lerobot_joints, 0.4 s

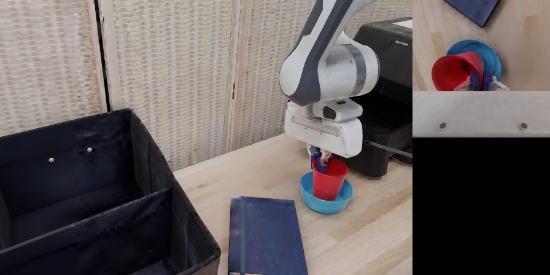R joints 16 8 -27 -153 5 148 123, 358 -88 85, -21 2 -98, 97 -7 -21, 6. Camera -88 508 551, 73 -47 -50, -54 -84 2
{"j1.pos": 15.6, "j2.pos": 8.2, "j3.pos": -27.5, "j4.pos": -152.9, "j5.pos": 4.8, "j6.pos": 147.6, "j7.pos": 123.2, "grip.pos": 7}

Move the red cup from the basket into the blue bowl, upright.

{"j1.pos": 14.9, "j2.pos": 10.8, "j3.pos": -26.4, "j4.pos": -152.8, "j5.pos": 7.6, "j6.pos": 150.9, "j7.pos": 119.8, "grip.pos": 0}
